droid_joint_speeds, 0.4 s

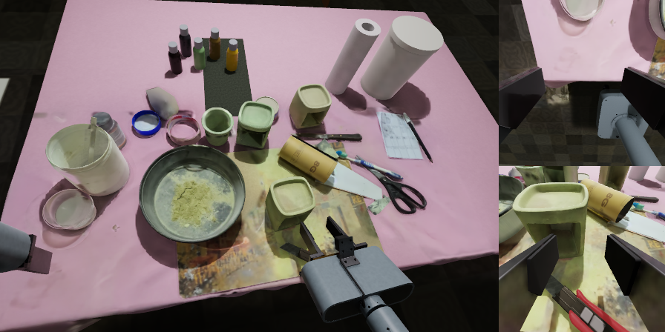R joints -16 78 14 -97 -24 74 77, 496 -81 80, 82 9 -56, 11 -99 0, 54. L joints -156 -88 103 -113 -6 131 -17, 459 421 194, 1 3 -100, 2 -100 -3, 87. Camera 381 139 615, 44 -15 -88, -12 -99 11

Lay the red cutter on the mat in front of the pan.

[-0.01, -0.01, 0.00, -0.04, 0.00, 0.03, -0.01, 0.37, 0.00, 0.00, 0.00, 0.00, 0.00, 0.00, 0.00, 0.01]
